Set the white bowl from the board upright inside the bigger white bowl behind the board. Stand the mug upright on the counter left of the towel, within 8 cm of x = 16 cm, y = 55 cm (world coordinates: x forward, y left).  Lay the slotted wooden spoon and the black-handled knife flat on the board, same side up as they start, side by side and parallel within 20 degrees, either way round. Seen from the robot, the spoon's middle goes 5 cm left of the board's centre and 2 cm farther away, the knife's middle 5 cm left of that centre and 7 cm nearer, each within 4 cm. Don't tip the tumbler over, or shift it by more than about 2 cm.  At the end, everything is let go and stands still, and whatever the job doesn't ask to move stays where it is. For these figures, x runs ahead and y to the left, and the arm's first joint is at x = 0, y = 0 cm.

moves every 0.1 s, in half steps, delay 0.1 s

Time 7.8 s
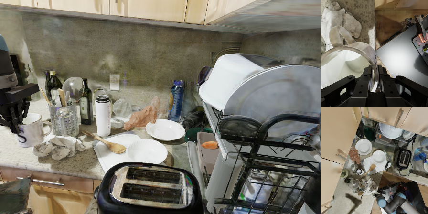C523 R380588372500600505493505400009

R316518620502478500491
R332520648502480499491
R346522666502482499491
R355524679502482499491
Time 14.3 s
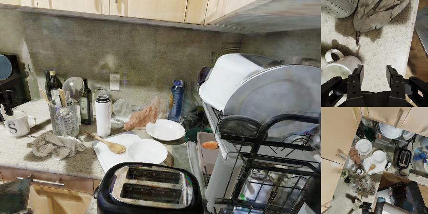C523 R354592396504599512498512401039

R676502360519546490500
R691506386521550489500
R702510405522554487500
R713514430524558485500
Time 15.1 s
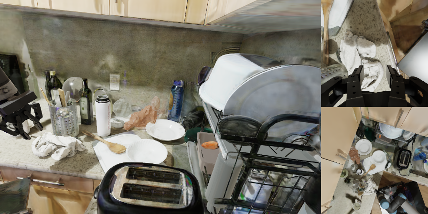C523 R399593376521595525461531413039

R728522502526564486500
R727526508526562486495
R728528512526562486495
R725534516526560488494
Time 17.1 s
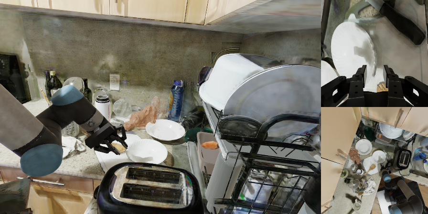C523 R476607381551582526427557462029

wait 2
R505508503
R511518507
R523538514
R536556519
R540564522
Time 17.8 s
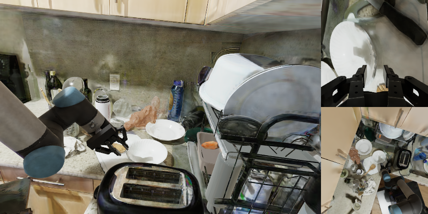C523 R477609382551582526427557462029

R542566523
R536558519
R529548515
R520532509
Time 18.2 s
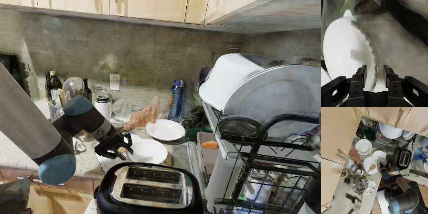C523 R482617385551582526427557463029

R513520505
R507510504500500502472
R504504501500500502472
R502502500500500502472
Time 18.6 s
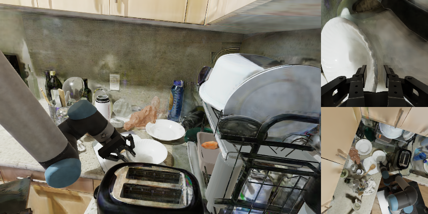C523 R484620386551582526427557463029

hold
R500500500500500500483
R498500500500500500493
R498502500500500500494
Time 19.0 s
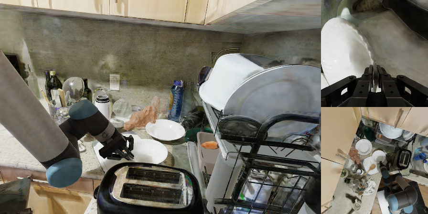C523 R484620386551582526427557463006

R498502500500500500494
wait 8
R498486500
R498472500
R500438502
R501406502
R517388539
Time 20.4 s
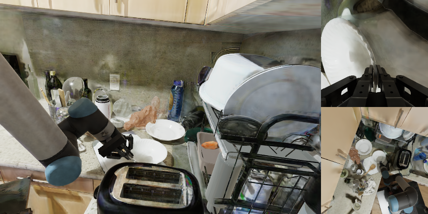C523 R484617385550583526426556462006

R533376576500500500494
R553400622
R566426658500500500494
R575450683500500502494
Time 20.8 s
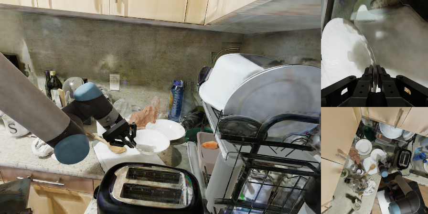C523 R487605395549583525426555462006

R580468697
R581480701
R582484703500500502494
R577492690
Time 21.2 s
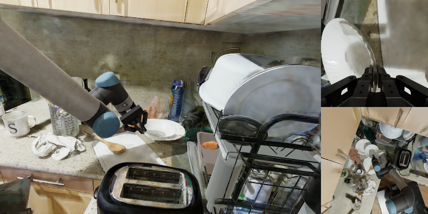C523 R495603415548584525425554462006

R572496678500500502494
R559512646
R547524619
R534530580
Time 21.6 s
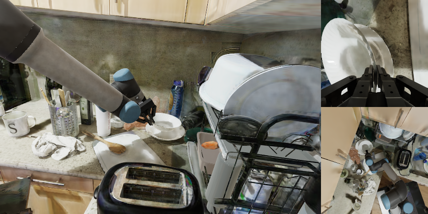C523 R504604436546585524424552461006

R523532551
R513522530
R508512516
R508500510
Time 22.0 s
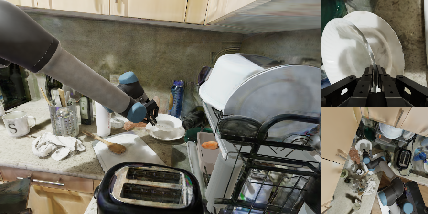C523 R506609443546586524424552461006

R506494508
R507490506
R507488506
R505488503
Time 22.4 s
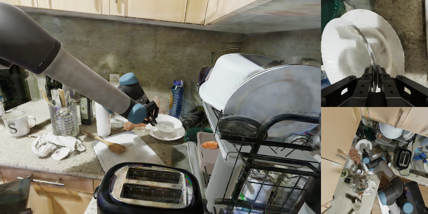C523 R506610444546585524424552461006

R505490503
R504494501
R502496500
hold
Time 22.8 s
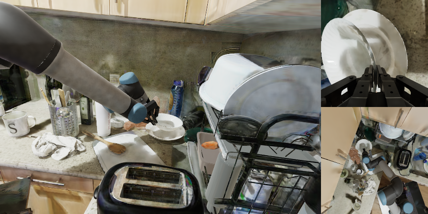C523 R507608444547585525425553461006

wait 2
R498514500
R498530500
R496546499
R497560497498500501494
R495562497
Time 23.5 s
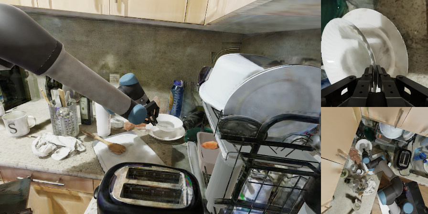C523 R507610445547585525425553462006

R495558497
R495546497
R495532497
R496522499
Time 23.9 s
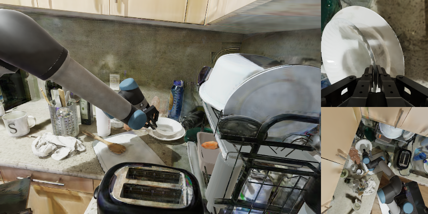C523 R507616444547585524425553461006

R496516499
R496514499
R496512499
R496508499
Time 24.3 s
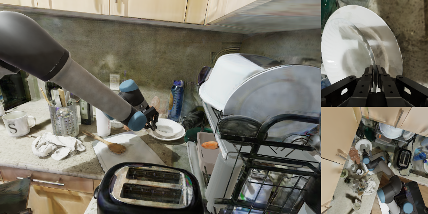C523 R507617444547585524424553461006

R496506499
R498504500
hold
hold
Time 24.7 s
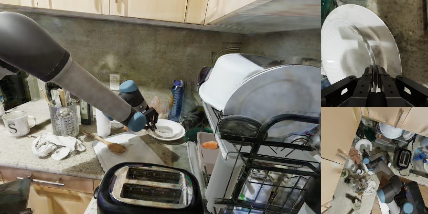C523 R507618444547585524424552461006

hold
R500500498500500500515
R500500498500500500515
R500500498500500500515
R500500500500500500515
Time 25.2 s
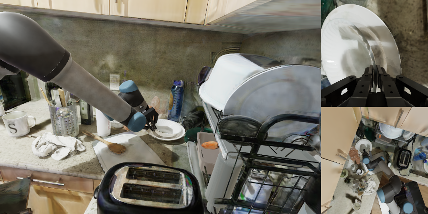C523 R507618444547585524424552461012

R500500500500500500509
hold
hold
hold
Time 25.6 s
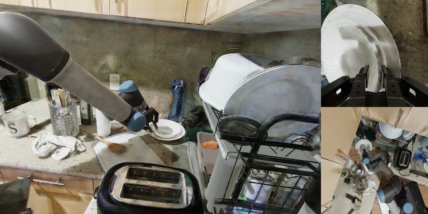C523 R507618444547585524424552461021

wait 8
R493486496
R485472492
R467444484500498502500
R450418476
R410416455489484512506
R375422441480472522506
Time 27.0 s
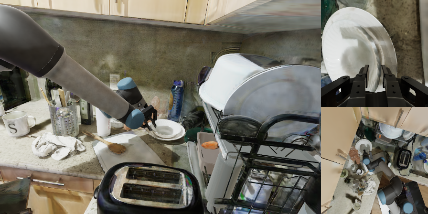C523 R503614442546586524424552460021

R341442424469456534513
R317458414460444544513
R303474406458438547515
R295484403455436551513
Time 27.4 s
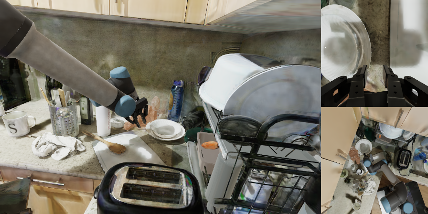C523 R487607434532593519426537443030

R306496407458440547512
R318506412463446542510
R347518428471458534507
R371526438477468525505
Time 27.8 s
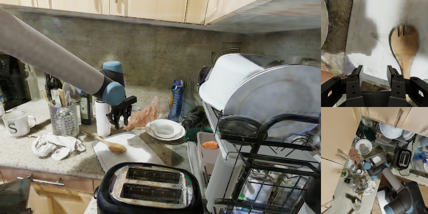C523 R461607422507600505440508420043

R404530454486478517500
R429530468491486510500
R455522481497492505500
R474512489
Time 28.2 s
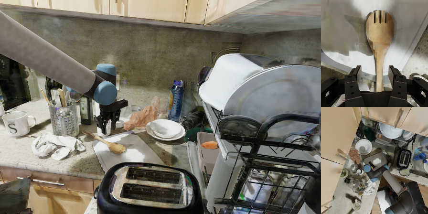C523 R450611417500600499447499415046

R485504494
R492500498
R496496499
R496496501
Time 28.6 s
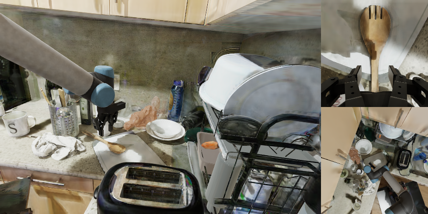C523 R449612416499600499448499415046

R498496501
R498496501
hold
hold
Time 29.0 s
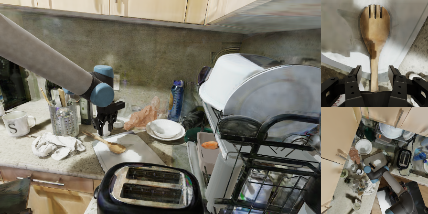C523 R449611416499600500448499415046

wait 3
R502518499
R503534497
R503560497
R503582497
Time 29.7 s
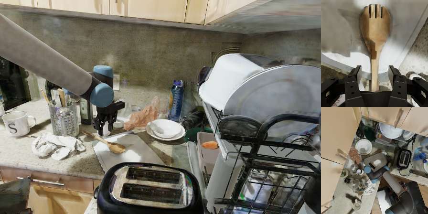C523 R449613416500600500448500414046

R503582497
R501576496
R501554496
R501536496
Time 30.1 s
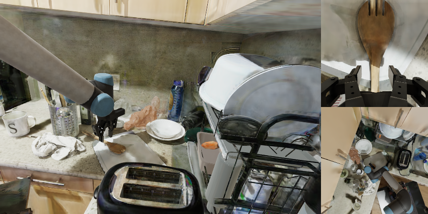C523 R449621416500600500448500414046

R501524496
R500516498
R500512498498502500460
R500508498498502500460
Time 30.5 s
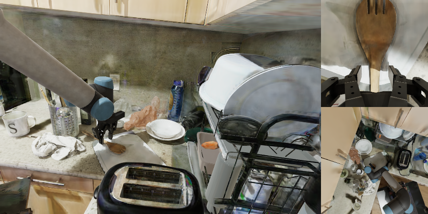C523 R449624416500600500448500414046

R500506498498502500460
hold
R500500500500500500466
R500494500500500500474
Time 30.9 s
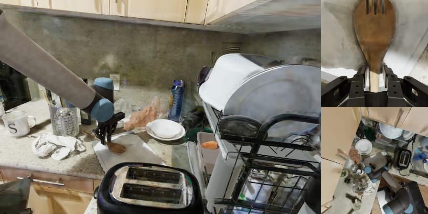C523 R449625416500600500448499415026

R500494500500500500474
R500494500500500500474
R500494500
R500494500
R500494500
R500494500
R500494500
R500494500
R500494500
R500494500
R500494500
R500494500
R500494500
R500494500
R500494500
R500494500
R500494500
R500494500
R500494500
R500478500
R500462500
R524444485
R550428473
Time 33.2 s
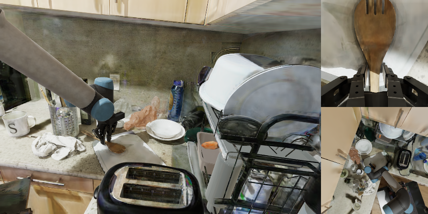C523 R449623415499600499447499415026

R586438451
R615450433
R637466420
R649476413
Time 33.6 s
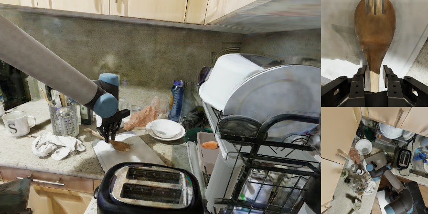C523 R457618410499600499447498415026

R655480412502504499490
R658484411502508499490
R628488439500528498490
R596490468500546498490
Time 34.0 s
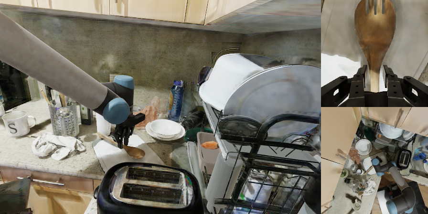C523 R475616400499600499446499416026

R553494501500560500490
R521496526500568500490
R502518533500560500490
R494538534500550500490
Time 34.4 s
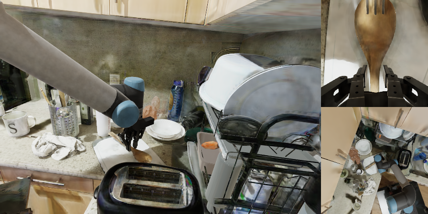C523 R483616398499600499426499432026

R494546525500534498490
R496548517502520499490
R497534512502510499490
R498522508
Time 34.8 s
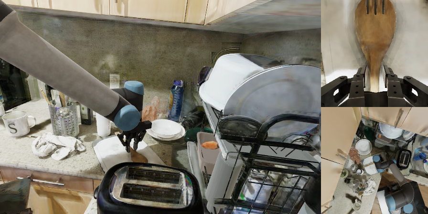C523 R482622401500600499418499443026

R499510506
R499504504
hold
hold
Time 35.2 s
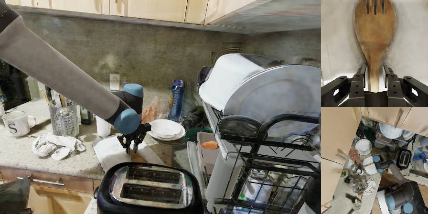C523 R483624401500600500417500444026

hold
hold
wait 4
R500498500500500500514
R500498500500500500512
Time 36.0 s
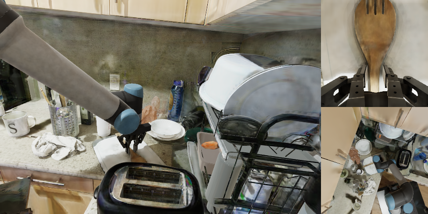C523 R482624402500600500417500444026

R500498500500500500512
R500498500500500500512
R500498500500500500510
hold
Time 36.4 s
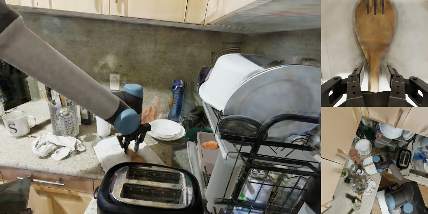C523 R482624401499600500417499444038

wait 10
R500484500
R500466500
R502430492498496500500
R503398486498490500500
R509396447495462503500
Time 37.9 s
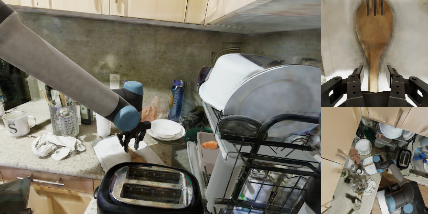C523 R482619401499600500418499443038

R512404408490436506500
R516426374488412507500
R518446350485398509500
R519468338485396509500
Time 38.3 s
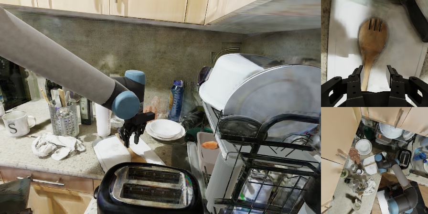C523 R484607390498600496437496423038

R518484334485398509500
R516506350488416507500
R513524363490434508500
R509532395495456505500
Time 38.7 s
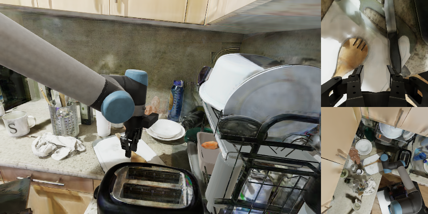C523 R486606374498599490468490406038

R505536421497474503500
R502528449498486501500
R501520469498494501500
R500512482
